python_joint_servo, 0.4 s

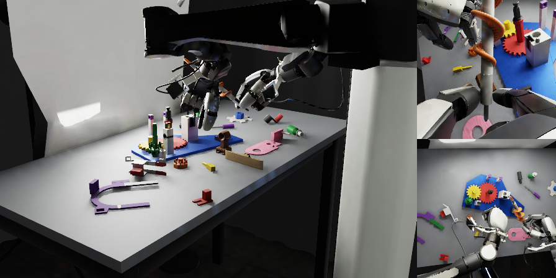R joints -42 -49 30 77 57 -63, 368 -97 132, 18 84 -50, 85 -39 -34, 13, tips -14 -90 78, -13 -51 83, -23 -74 14, -41 -74 7, -58 -73 -5. L joints 17 -70 43 57 45 14, 364 77 105, -20 8 -98, 85 -48 -21, 42, tips 11 -106 79, 12 -39 79, 18 -72 14, 35 -73 4, 53 -71 -3. Camera -527 1046 492, 64 -71 -31, -74 -67 0
right.servo_j([-0.737, -0.848, 0.526, 1.348, 0.993, -1.101])
right.gripper.move(0.013)
right.move_thumb(-0.014, -0.090, 0.078)
right.move_index(-0.013, -0.051, 0.083)
right.move_middle(-0.023, -0.074, 0.014)
right.move_ring(-0.041, -0.074, 0.007)
right.move_little(-0.058, -0.073, -0.005)
left.servo_j([0.302, -1.219, 0.747, 0.999, 0.793, 0.247])
left.gripper.move(0.042)
left.move_thumb(0.011, -0.106, 0.079)
left.move_index(0.012, -0.039, 0.079)
left.move_middle(0.018, -0.072, 0.014)
left.move_ring(0.035, -0.073, 0.004)
left.move_little(0.053, -0.071, -0.003)

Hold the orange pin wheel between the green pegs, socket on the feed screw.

right.servo_j([-0.584, -0.867, 0.581, 1.465, 0.957, -1.542])
right.gripper.move(0.000)
right.move_thumb(-0.014, -0.091, 0.078)
left.servo_j([0.468, -1.245, 0.623, 1.412, 0.924, 0.199])
left.gripper.move(0.049)
left.move_thumb(0.011, -0.105, 0.079)
